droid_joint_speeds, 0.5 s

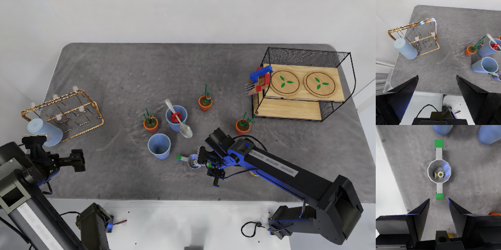R joints 45 86 55 -45 -6 -30, 202 -84 62, 6 23 -97, 97 -26 0, 41. L joints 42 49 68 -78 21 31, 178 371 247, 57 6 -82, 10 -99 0, 90. Camera -7 2 887, 41 1 -91, 1 -100 -1

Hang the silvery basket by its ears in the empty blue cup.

[0.00, 0.07, -0.06, 0.13, -0.01, -0.01, 0.55, 0.00, 0.00, 0.00, 0.00, 0.00, 0.00, 0.04]
